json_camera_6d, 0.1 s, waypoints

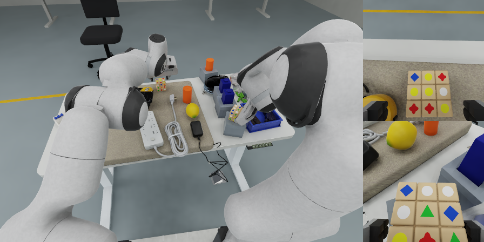R 276 -32 877, -41 41 81, 54 -61 58, 77. L -124 -241 1060, -7 41 91, 98 -15 15, 77. Camera 728, 0 -69 -72
{"right": {"position": [0.276, -0.032, 0.877], "rotation": [-0.733, -0.680, -0.029, 0.541, -0.608, 0.582], "gripper": 0.077}, "left": {"position": [-0.124, -0.241, 1.060], "rotation": [-0.201, -0.898, 0.392, 0.977, -0.155, 0.146], "gripper": 0.077}}

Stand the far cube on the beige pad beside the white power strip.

{"right": {"position": [0.291, -0.048, 0.845], "rotation": [-0.728, -0.686, -0.028, 0.546, -0.603, 0.582], "gripper": 0.078}, "left": {"position": [-0.121, -0.234, 1.084], "rotation": [-0.203, -0.897, 0.393, 0.977, -0.156, 0.148], "gripper": 0.078}}
